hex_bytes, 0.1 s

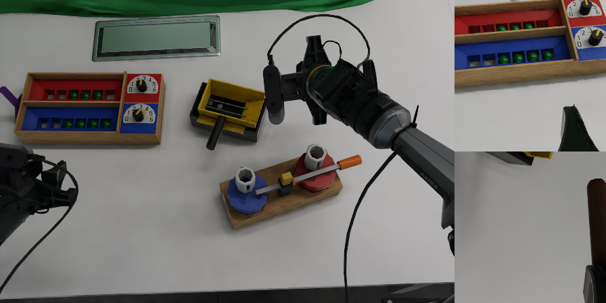R 119 688 437, -6 80 60, -10 -61 79, 11. L -303 642 251, 10 67 74, 99 1 -15, 33. Camera 858, -3 92 39, 100 4 0

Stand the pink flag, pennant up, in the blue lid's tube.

8A67E57737C27F9689FFF800800800800800800A8F
